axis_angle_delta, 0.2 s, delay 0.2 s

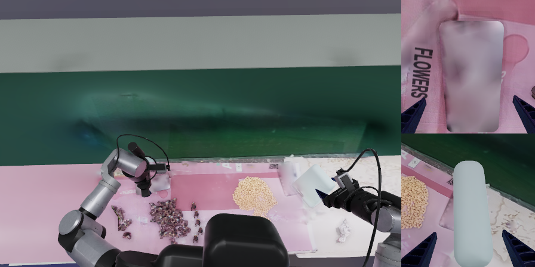R 372 -408 216, 60 38 -70, 59 -80 8, 80. L 378 308 39, 5 -16 -99, -96 -28 0, 103. Camera 44 59 1234, 45 3 -89, 8 -100 1

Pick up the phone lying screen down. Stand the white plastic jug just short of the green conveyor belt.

right position: 1.5 1.0 -1.5; rotation: 0.95 -0.32 0.02 0.2; gripper: 7.8
left position: 0.0 -0.9 -1.8; rotation: -0.88 0.32 -0.35 0.7
